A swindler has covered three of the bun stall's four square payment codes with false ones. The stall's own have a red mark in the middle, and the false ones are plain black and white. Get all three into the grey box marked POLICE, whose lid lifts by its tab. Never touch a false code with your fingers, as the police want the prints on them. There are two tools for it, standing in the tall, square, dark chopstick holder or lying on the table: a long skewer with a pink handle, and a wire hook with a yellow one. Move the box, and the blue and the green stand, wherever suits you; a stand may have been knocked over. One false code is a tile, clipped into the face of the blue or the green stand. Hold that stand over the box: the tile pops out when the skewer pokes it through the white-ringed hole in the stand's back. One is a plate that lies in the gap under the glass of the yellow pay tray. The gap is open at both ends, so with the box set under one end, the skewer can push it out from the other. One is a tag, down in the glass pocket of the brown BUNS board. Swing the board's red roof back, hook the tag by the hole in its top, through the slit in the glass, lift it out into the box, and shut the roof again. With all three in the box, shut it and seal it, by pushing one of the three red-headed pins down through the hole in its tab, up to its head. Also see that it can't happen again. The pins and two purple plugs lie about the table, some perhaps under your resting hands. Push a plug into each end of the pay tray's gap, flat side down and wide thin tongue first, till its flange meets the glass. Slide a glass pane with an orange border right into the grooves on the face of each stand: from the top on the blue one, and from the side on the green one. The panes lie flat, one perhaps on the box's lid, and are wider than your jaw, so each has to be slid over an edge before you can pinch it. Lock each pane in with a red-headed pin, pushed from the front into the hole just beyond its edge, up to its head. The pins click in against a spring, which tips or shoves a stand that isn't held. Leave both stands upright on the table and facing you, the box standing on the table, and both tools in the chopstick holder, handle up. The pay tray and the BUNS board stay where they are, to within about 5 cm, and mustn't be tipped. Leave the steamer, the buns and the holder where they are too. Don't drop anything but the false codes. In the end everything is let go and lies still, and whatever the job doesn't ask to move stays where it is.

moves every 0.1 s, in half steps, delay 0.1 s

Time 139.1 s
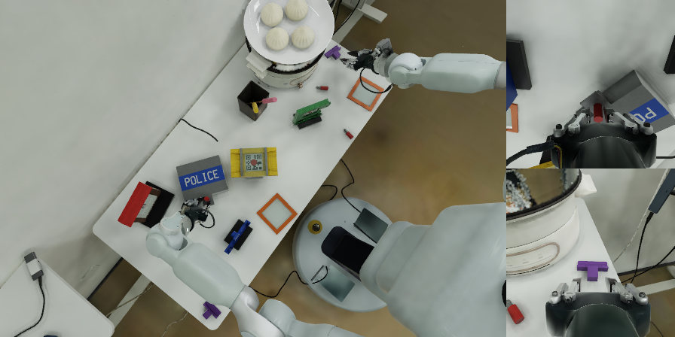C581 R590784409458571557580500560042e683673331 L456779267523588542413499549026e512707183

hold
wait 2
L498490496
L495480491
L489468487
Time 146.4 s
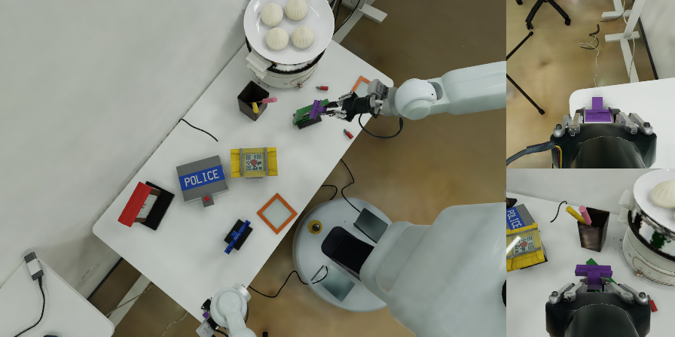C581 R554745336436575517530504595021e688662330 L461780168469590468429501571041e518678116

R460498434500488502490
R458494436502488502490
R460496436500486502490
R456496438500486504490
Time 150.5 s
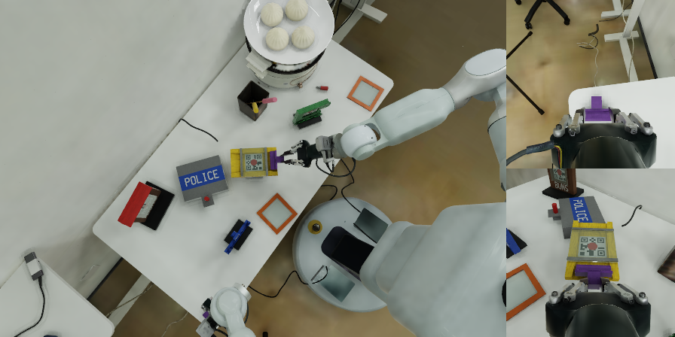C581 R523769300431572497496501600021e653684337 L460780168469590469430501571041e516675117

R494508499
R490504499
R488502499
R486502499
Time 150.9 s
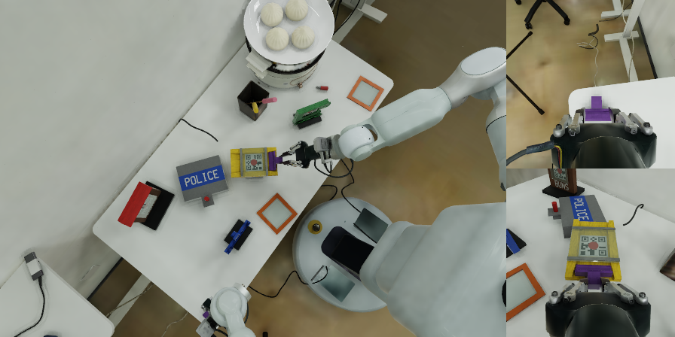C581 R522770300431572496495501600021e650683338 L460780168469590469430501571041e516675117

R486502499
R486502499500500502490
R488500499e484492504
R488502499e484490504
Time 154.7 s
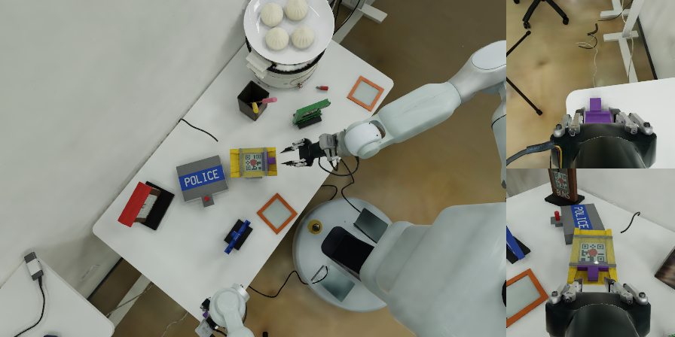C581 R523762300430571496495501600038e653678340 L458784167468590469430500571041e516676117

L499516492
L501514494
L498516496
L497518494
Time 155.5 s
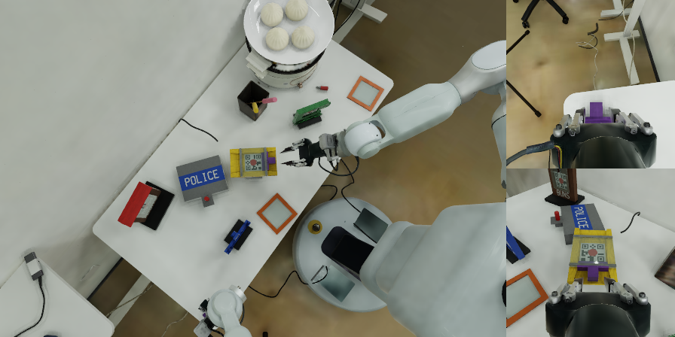C581 R523762300430571496495501600038e653678340 L457789165468590469430500571041e516678118

L500504498500500500460
L502502498500500500471
L502502498500500500479
L502502498500500500479
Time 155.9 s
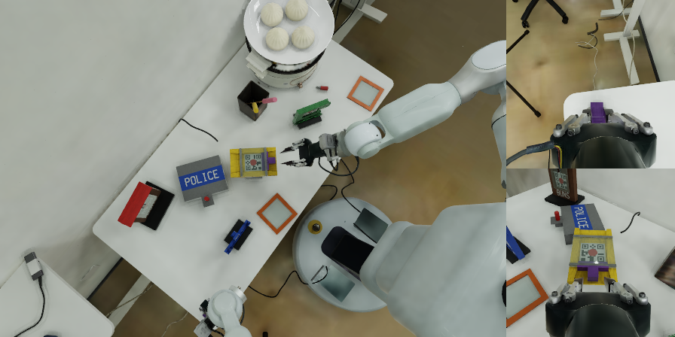C581 R523762300430571496495501600038e653678340 L457790165468590469430500571021e516678118

L502502498500500500479
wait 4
L502484498
L502466498
L492444519502504500490
L484430539504508500490
L478432562504512500490
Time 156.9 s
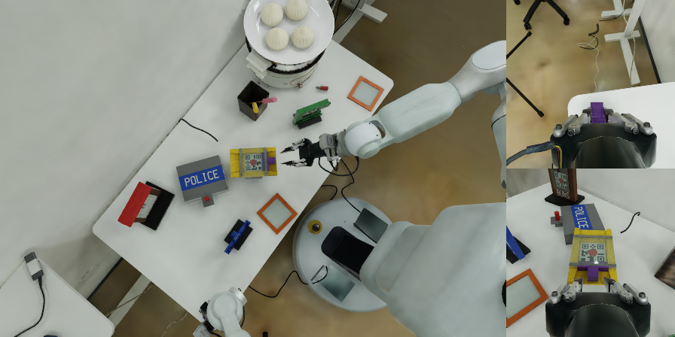C581 R523762300430571496495501600038e653678340 L457783166469590469431501572021e516675117

L477438576504514498490
L482454583506514499490
L483462575506514501490
L489470571504514500490
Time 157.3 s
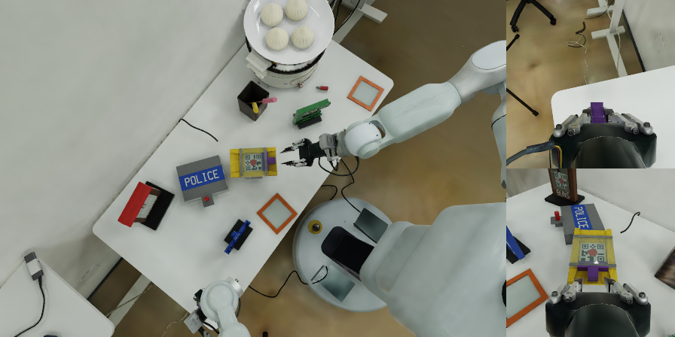C581 R523762300430571496495501600038e653678340 L454772181468591475439500579021e513676121

L489472573504512500490
L491474573504512500490
L489474569502512500490
L493476570502510500490e474496540
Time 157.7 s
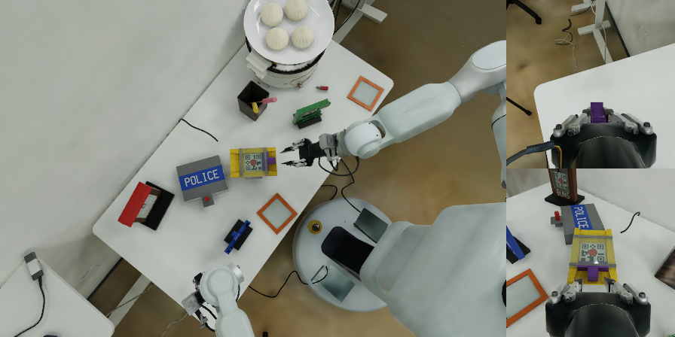C581 R523762300430571496495501600038e653678340 L453768193466592479445499584021e509679127

L495478570502510502490e472492542
L494480568502512502490
L498482568502512500490
L498482568500510500490
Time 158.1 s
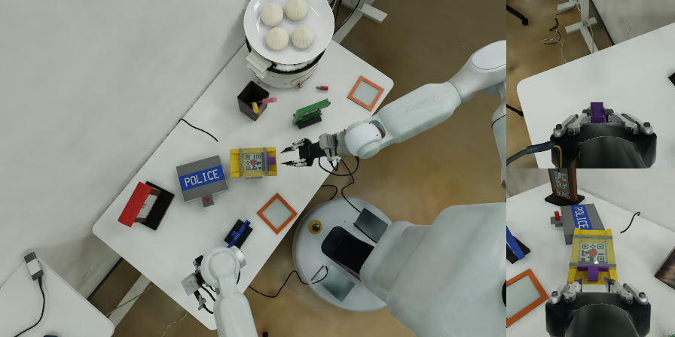C581 R523762300430571496495501600038e653678340 L454764207465592483452498588021e505679136

L499484570500510502490e475490550
L501486570502512502490e475484548
L500484566500512502490
L501486568500510502490
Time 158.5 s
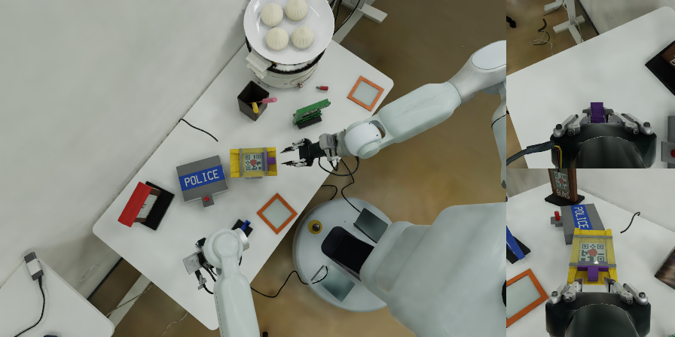C581 R523762300430571496495501600038e653678340 L455762221464592486459498591021e500679145

L503488569500510502490
L506490567500510502490e481480552
L505490569500510502490e479472554
L504488567500510504490
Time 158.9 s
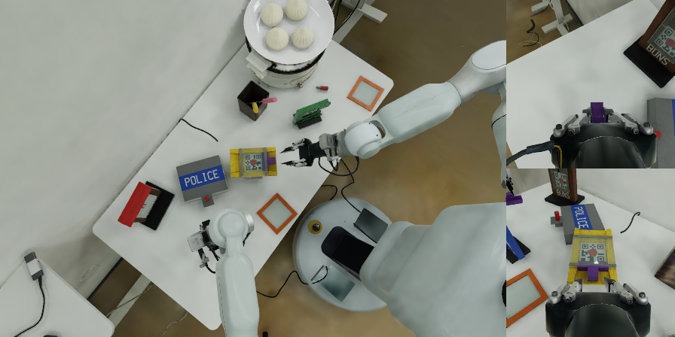C581 R523762300430571496495501600038e653678340 L457761235462592488466498594021e497678156

L505490569500510502490
L508492567500510502490
L508492567500510502490e488474559
L512496565500510502490e490468561
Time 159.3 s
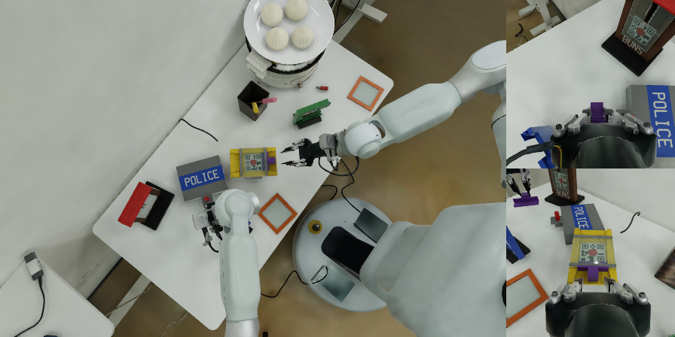C581 R523762300430571496495501600038e653678340 L460760249461592491473498596021e495677168

L506492567499508506490
L510496565498508504490
L512496567498510504490
L512498565500510504490e502482562
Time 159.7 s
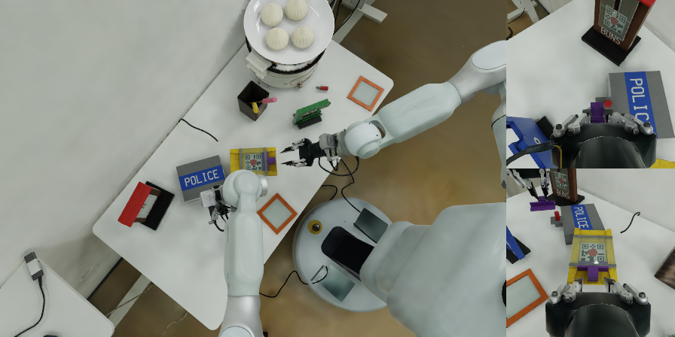C581 R523762300430571496495501600038e653678340 L463760265458591493481498598021e495673182

L514500566500508502490e504480563
L510498563498508504490
L514498566500508504490
L516504564500508504490
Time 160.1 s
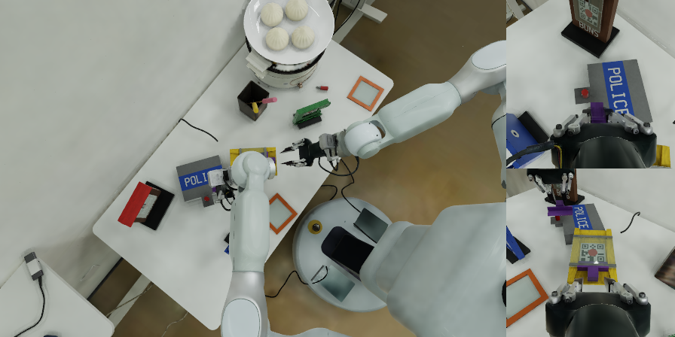C581 R523762300430571496495501600038e653678340 L468760278457590496487498599021e497672194

L516506564498508504490
L515510558498508504490
L512510547500506504490
L509510535500504502490e514494538
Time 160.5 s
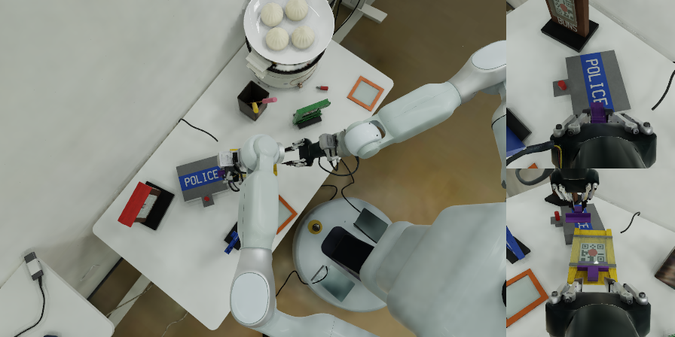C581 R523762300430571496495501600038e653678340 L471762289455589497492499600021e500673204

L504506520e508488525
L498498518498502504490
L498498520
L504500522500504502490
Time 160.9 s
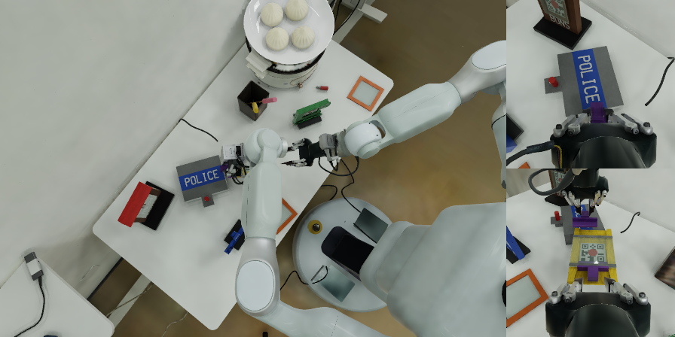C581 R523762300430571496495501600038e653678340 L473764294454589497494500600021e502673209

L500502516
L503502512
L505502515
L503502514500502502490
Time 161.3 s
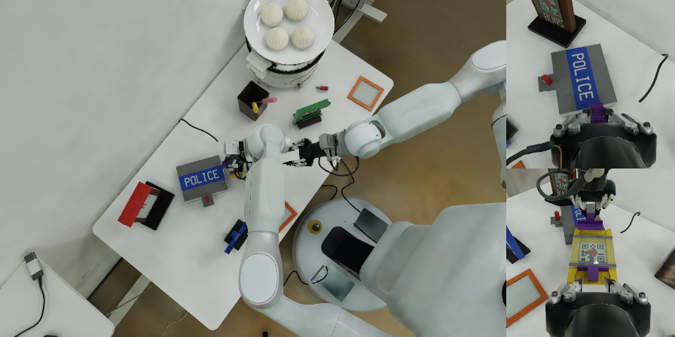C581 R523762300430571496495501600038e653678340 L474764297454589498495500600021e504673213

L501502514
L499500508
L498498504
hold
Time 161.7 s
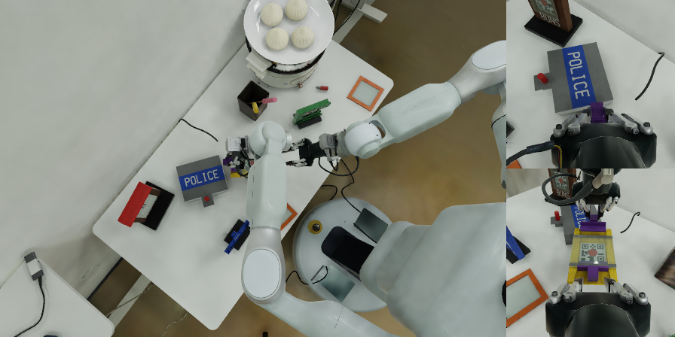C581 R523762300430571496495501600038e653678340 L475765299453588498496500600021e505673215

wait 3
L498504502
L500508500500502502490
L500514498
L502516500498500502490
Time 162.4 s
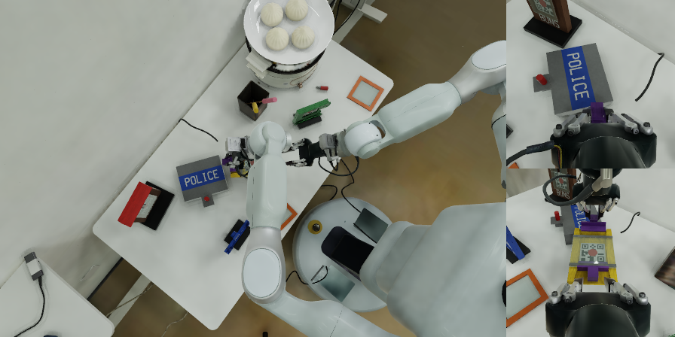C581 R523762300430571496495501600038e653678340 L474766299452588498496500600021e505674215

L502510500
L504508500
L502510498
L506508499
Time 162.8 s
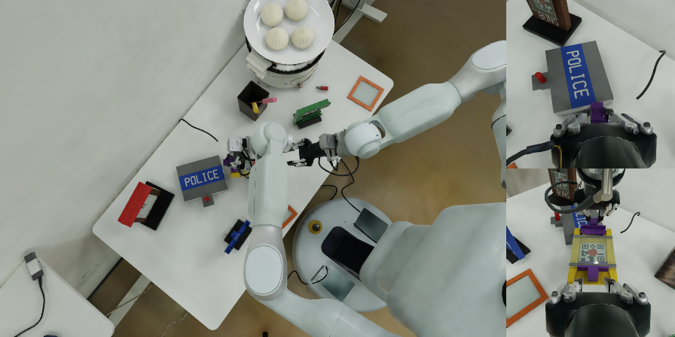C581 R523762300430571496495501600038e653678340 L475768299452588498496501600021e506675216

L510504499
L512502499
L516502500
L518502500
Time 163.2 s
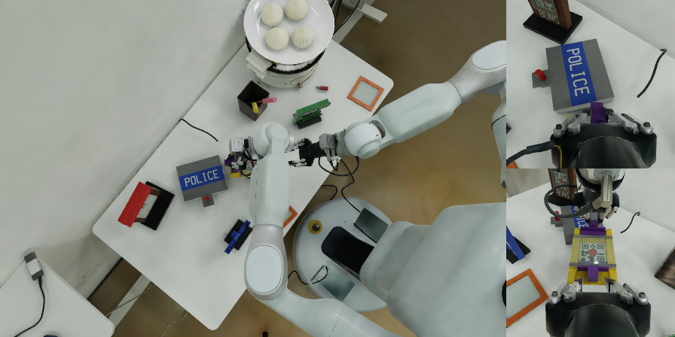C581 R523762300430571496495501600038e653678340 L476768299452587498496501600021e506675216

L518502502
L518502502
L518502500500502498490
L518502500
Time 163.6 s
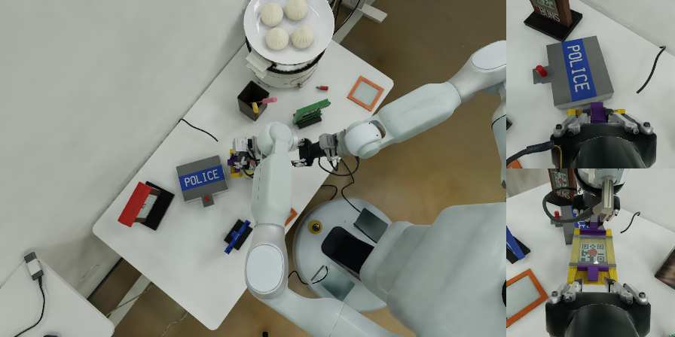C581 R523762300430571496495501600038e653678340 L479768300452588498496501600021e506676216

L518500500500500496490
L516500500
L516500502
L510500501
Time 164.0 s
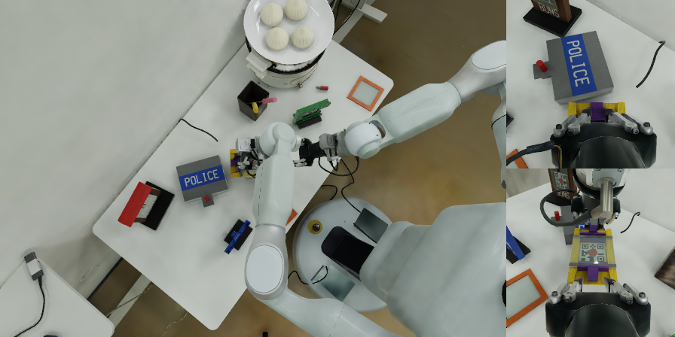C581 R523762300430571496495501600038e653678340 L481769299453588498497501600021e506676216

L508500501
L506500501
L506500501
L506500501
L506500501
L506500501
L506500501
L506500501500500498517
L506500501500500498517
L504500500500500498514
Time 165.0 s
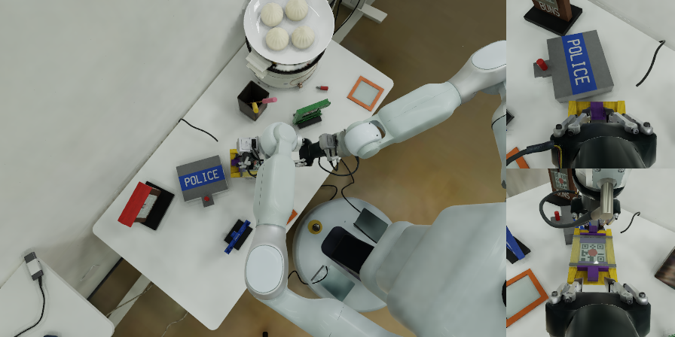C581 R523762300430571496495501600038e653678340 L482769300453588498496500600028e506676216

hold
hold
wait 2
L502490500
L508480501
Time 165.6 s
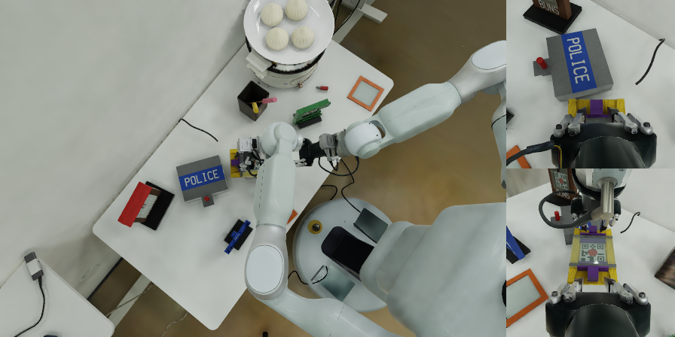C581 R523762300430571496495501600038e653678340 L483768299454589498496501600037e506675216

L514468503
L518462504
L518460504
L520460504
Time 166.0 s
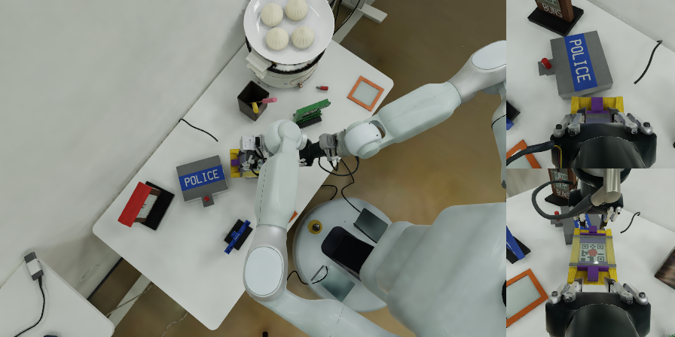C581 R523762300430571496495501600038e653678340 L486763299454589497496501600037e505673216

L512474503
L504490504
hold
hold
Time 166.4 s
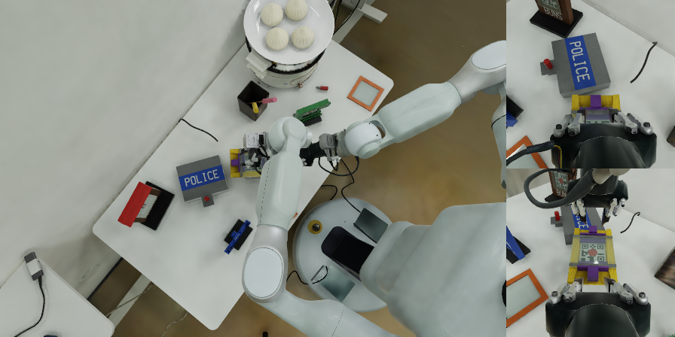C581 R523762300430571496495501600038e653678340 L488759300454589498496501600037e505671215

R500480518498502496463 L505498494502510504487
R501460536495504491463 L509496489503518508487
R493438552495506491474 L514498483503524510491
R492436558495508491494 L515498485503526510500e482470476
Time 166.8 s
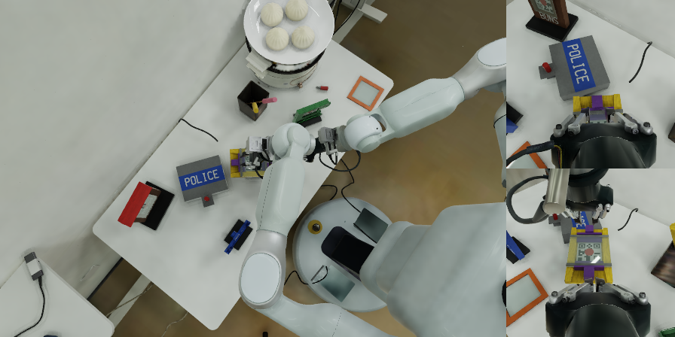C581 R524758303434575495497504600003e654675340 L488758298451587503505499600025e503670212

R490436559495508493500 L517498486501524510500e484464480
R481434548495508491500e483450512 L514494483501528512500
R472430538495508489500e464448515 L518496480503532514500
R474446524499504494500 L514500481501522510500
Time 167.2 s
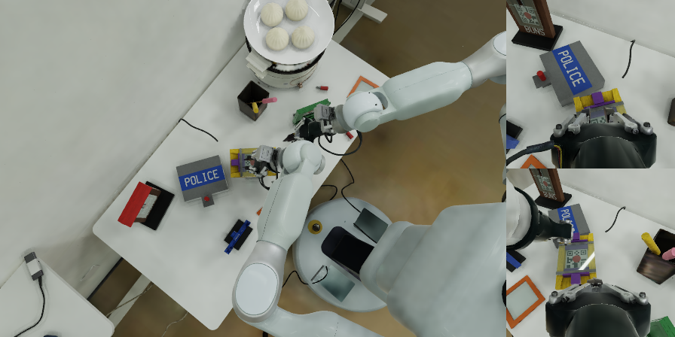C581 R523745313441580494504510599000e652667342 L491757295444581517526498596024e499664206

R467470493498504496500 L520500482501524508500
R463488464495506491500 L518496482505532513500e485466470
R455498441493504491500e417480504 L523500472503536514500e485462466
R459510442495502489500e418478500 L523498474502538516500
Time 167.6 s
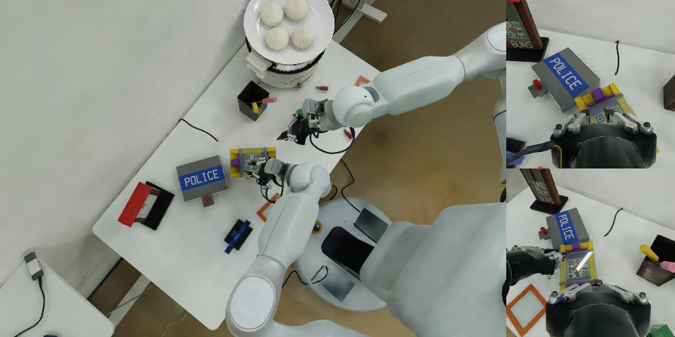C581 R516741308445583493509514599000e641664343 L495757292442576531546499589024e496660200

R469524445495502489500 L523498472503536514500
R471530443495504491500 L525500470501536514500
R481542444495504489500 L527500470503536514500
R485548442493504489500e431486489 L527502468502534516500
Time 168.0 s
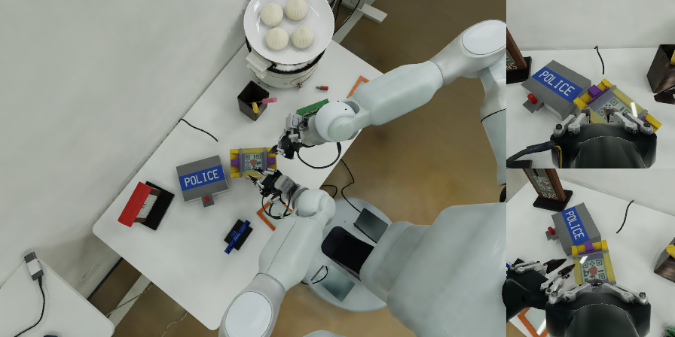C581 R511746299450586493513516598000e629663343 L498756288444569546565502576024e494656194

R489552447493504489500e433480488 L530504459504530520500
R490550457497504490500 L536502455506528525500e498508484
R490552457495504489500 L539508445504524524500e499520490
R495556451493504489500 L544514444504522524500
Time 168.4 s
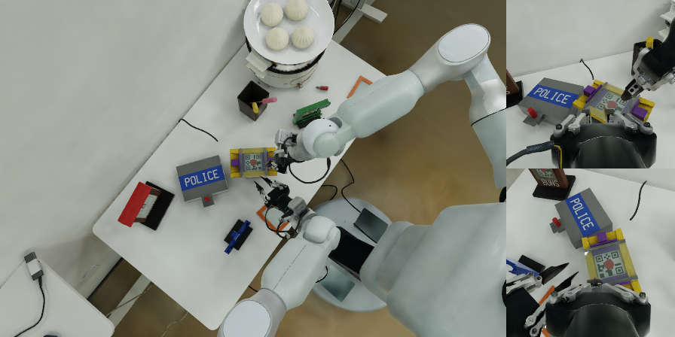C581 R509755289456589490518520596000e617662340 L504755281444556562579512560024e493656189

R496558453493506489500e446508479 L544516444501522528500
R499560452493504487500e444506477 L546520444499520530500e505560490
R496558459495504487500 L546524442499518530500e507582473
R494556459495506489500 L544530438499514530500
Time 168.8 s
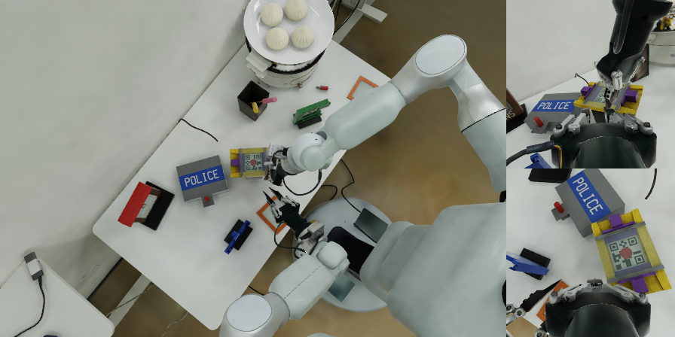C581 R509766280463592487524523594000e608665336 L512755271444540572583529548024e494665187

R500560456495504489500 L542530442499514532500
R500560454493504489500 L536534439497512532500
R500560456493506489500 L534540439495508530500
R500562456493506489500e459526468 L535536447497510532500e552584398
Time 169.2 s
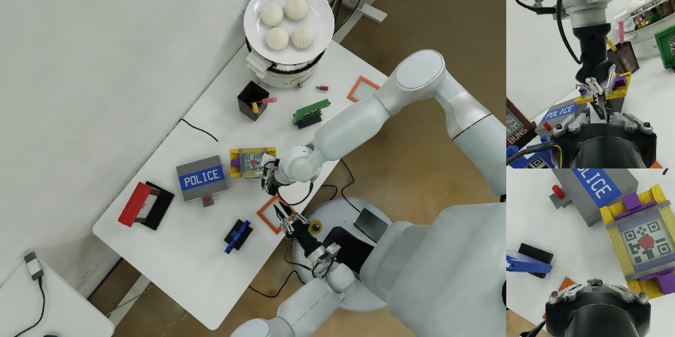C581 R508778272469594484530525592000e599672330 L522760259444524580576552538024e500688166

R500562454493504489500e459526466 L531540445495508534500e555572409
R498560458495504489500 L530544443493508535500
R499536472497504494500 L531542447491508535500
R501514488 L527544448491508535500e554544437
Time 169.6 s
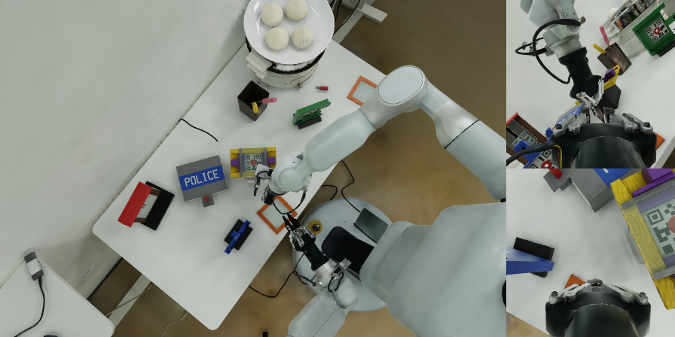C581 R508788264475595481534527590000e594677325 L529767249446512583562572530024e510701151

R500504500 L525546448491508533500e554540439
L523550446489506535500
L525548448487506535500
L525548450487508535500
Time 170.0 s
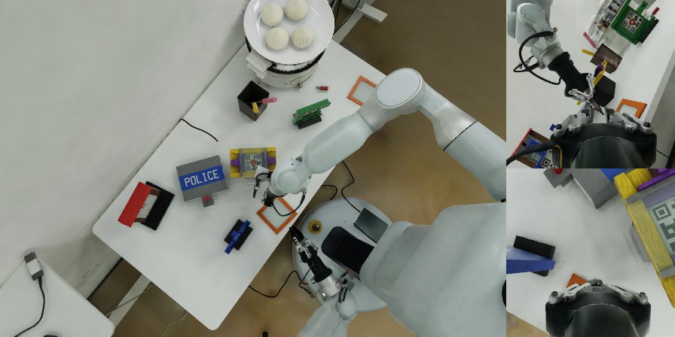C581 R508789264475595481535527590000e593677324 L533774241449505586546586523024e519708142

Re490490497 L521550450487508535500e550524459
Re490488497 L519554448485506535500e548520460
L517550451483506531500
L516542461485506527500
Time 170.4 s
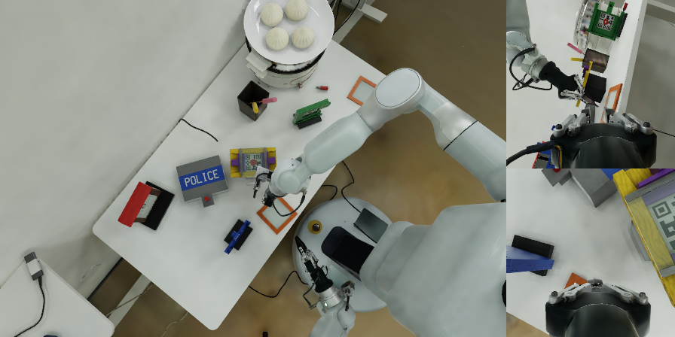C581 R508789264475595481535527590000e592676324 L538784231453501588524596512024e528712135

L513532471490506521500e534512477
L510520483495502512500e531508475
L502516482495500510500
L506514484495502512500
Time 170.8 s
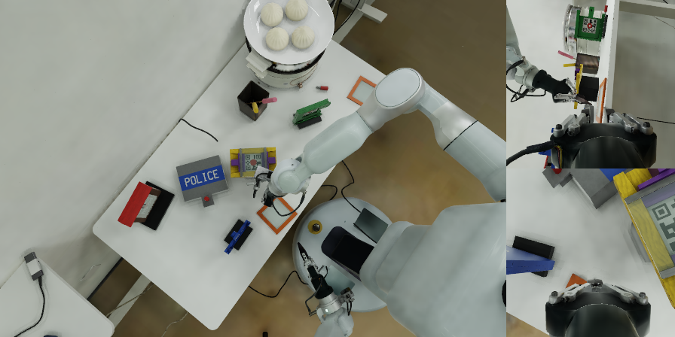C581 R508789264475595481535527590000e592676324 L541789225456500590510599505024e534714131

L507516485495502512500e526504480
L509514489495502508500e531504475
L502514484495500506500
Re492490497 L501510486497502508500
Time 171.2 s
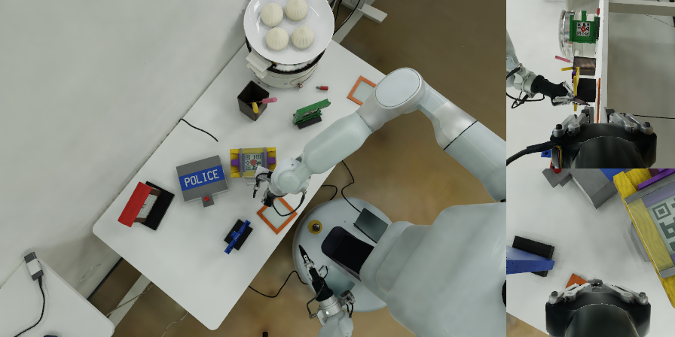C581 R508789264475595481535527590000e592676324 L542792223458500591505600502024e538715128

Re492490497 L503510490497502508500
L505512492497502508500e530502477
L505506494e528500477
L495506491
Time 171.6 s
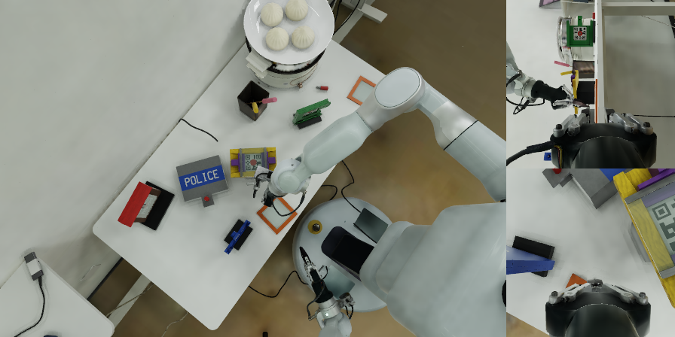C581 R508789264475595481535527590000e591675324 L543793222460499591499600500024e540715126

hold
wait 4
R500504498
R502510498
R502516498
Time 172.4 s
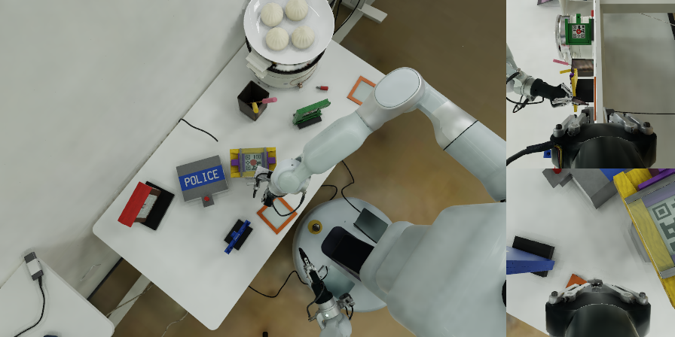C581 R507789264475595481535527590000e591675324 L543794221459500591499600500024e542715125

R504520498
R504514498500498498500
R504514498
R502516498
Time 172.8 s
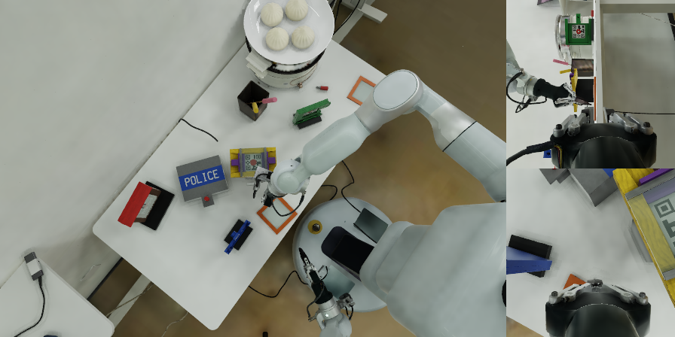C581 R507792264475595481535527590000e591676323 L543794221459500591499600500024e542715125

R504516498
R506516499
R504516498
R504514498
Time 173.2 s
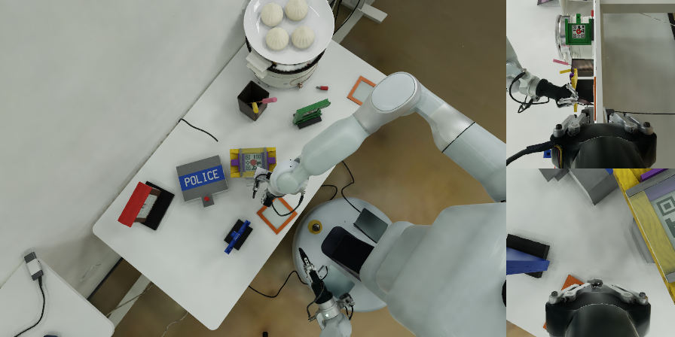C581 R507794264475595481534527590000e590677323 L543794221459500591499600500024e542715125

R500500500
R500500500500500500500
R500500500
hold
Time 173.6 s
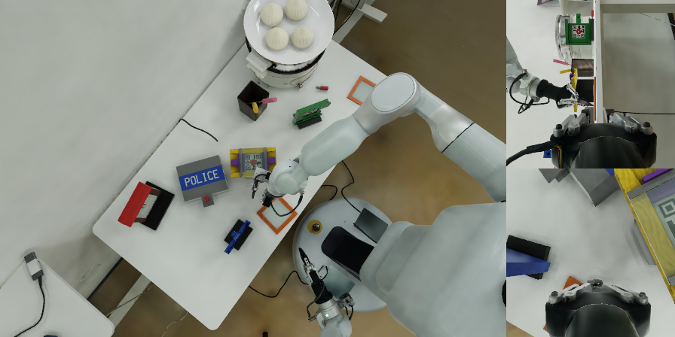C581 R507794264475595481534527590000e590677322 L543794221459500591499600500024e542715125

hold
R510500497
R517502494
R527502487
R534504481
R541504474
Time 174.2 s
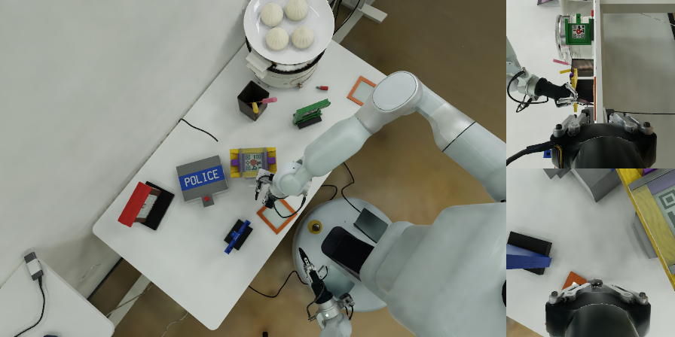C581 R510793262474595481534527590000e592677324 L543794221459500591499600500024e542715125

R545506470
R547506468
R545504470e524526506
R530502481e520524504
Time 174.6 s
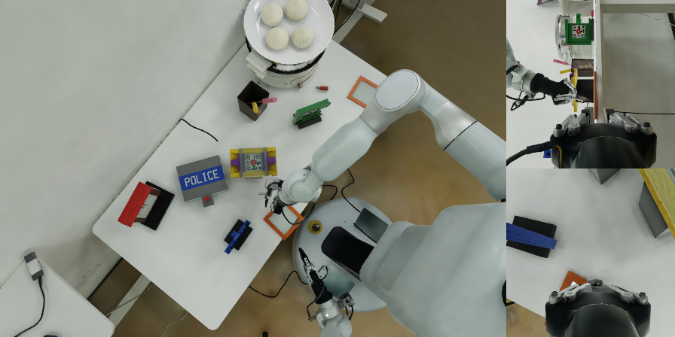C581 R517794257474595482534527590000e594678325 L543794221459500591499600500024e542715125

R515502487
R506502497
R502496500
R500490500
